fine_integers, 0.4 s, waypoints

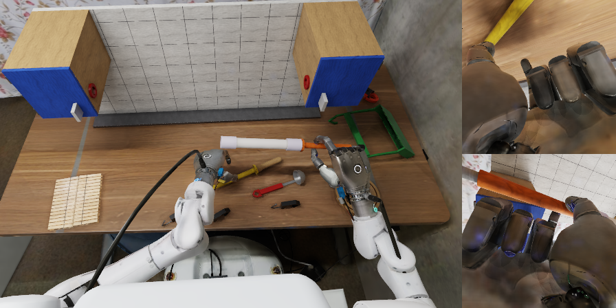R 452 -270 219, 83 42 -37, -49 25 -83, 11, tips -40 -155 236, -40 -176 238, -19 -147 138, 2 -150 134, 22 -156 126. L 473 -37 58, 11 -28 -95, 93 36 1, 44, tips -75 141 227, -76 197 228, -35 155 128, -17 158 123, 1 165 116. Camera 19 -17 903, 52 -2 -85, -5 -100 0
45242,-27038,21897,-13949,13890,-4219,1142,-3960,-15540,23588,-3958,-17593,23763,-1857,-14732,13826,230,-14952,13374,2234,-15633,12566,47337,-3730,5799,16297,23723,-2400,4390,-7523,14125,22686,-7569,19674,22756,-3529,15540,12759,-1667,15808,12344,148,16479,11645

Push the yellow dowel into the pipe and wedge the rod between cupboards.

45247,-27056,21913,-13932,13896,-4207,0,-3980,-15510,23604,-3957,-17590,23762,-1857,-14732,13826,228,-14955,13370,2234,-15633,12566,46573,-4323,5652,16211,23838,-2453,4269,-7530,14111,22688,-7571,19678,22756,-3529,15540,12758,-1665,15804,12349,148,16479,11645
